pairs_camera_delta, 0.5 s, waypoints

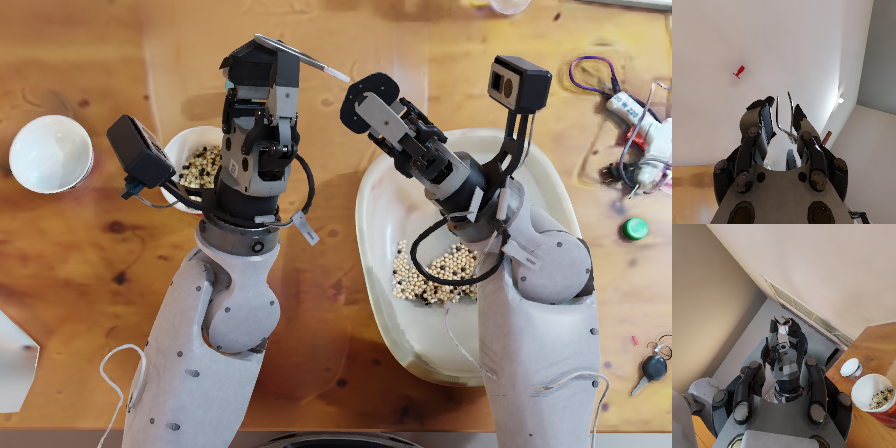R 23 -110 554, -72 -57 -39, -14 -43 89, 38. L -50 -136 523, 24 -84 -48, 48 53 -70, 23. Camera 855, -2 -21 -98

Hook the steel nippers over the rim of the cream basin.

R: position x=-17 y=-14 z=-14 rotation rx=-0.2 ry=+0.1 rz=+0.1 grip=-38 | L: position x=+0 y=+0 z=+0 rotation rx=-0.1 ry=+0.0 rz=+0.0 grip=-23
